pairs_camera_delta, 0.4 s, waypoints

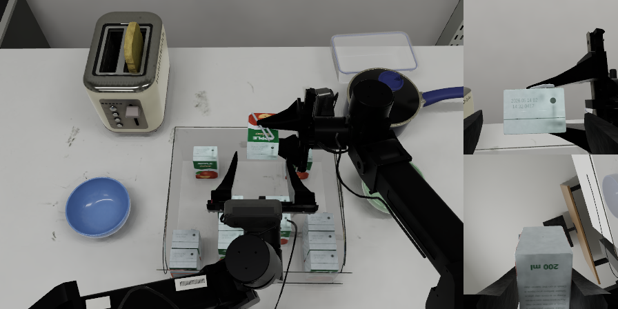R 52 -37 756, -100 -1 2, 1 78 63, 35. L 49 13 717, 2 -93 38, 100 2 -1, 82. Camera 898, -1 -50 -87

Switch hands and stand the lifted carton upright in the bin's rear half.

R: position x=+0 y=+0 z=+0 rotation rx=+0.0 ry=+0.0 rz=-0.1 grip=-11 | L: position x=+4 y=-22 z=+12 rotation rx=+0.1 ry=+0.6 rz=+0.6 grip=-43
